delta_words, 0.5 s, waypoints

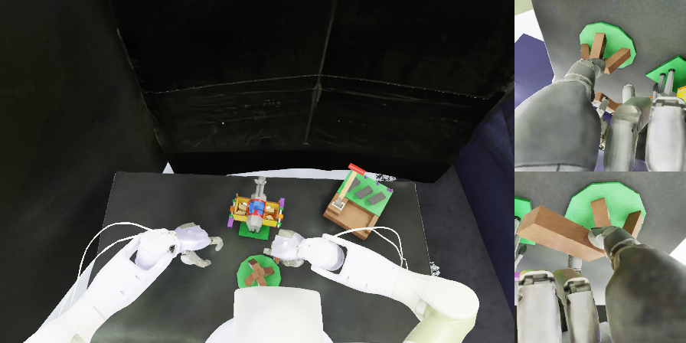R 78 1166 313, -8 100 6, 80 10 -60, 20, tips -38 -89 192, -36 -114 192, -18 -81 94, 4 -77 91, 19 -89 78. L -134 1124 308, 30 94 -18, 51 0 86, 37, tips -46 78 196, -43 124 195, -19 77 97, 5 76 97, 19 85 80. Camera 1285, 1 88 48, 100 -1 0

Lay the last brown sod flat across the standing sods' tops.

R left 65 down 19 near 65 tipaway 1 ccw 25 close 18t500500500 L right 0 tipaway 0 open 2i500500500
